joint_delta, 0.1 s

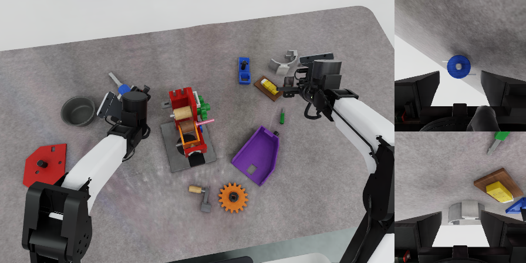R joints -9 124 87 -9 1 0, 555 -381 63, 68 -11 -72, 15 99 -1, 55. L joints -22 136 96 2 -29 -56, 597 146 41, 81 18 -55, -50 72 -49, 58. Camera 162 1 748, 38 -6 -92, -16 -99 0

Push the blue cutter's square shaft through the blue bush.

R500500500500500500501 L507519525497511508501
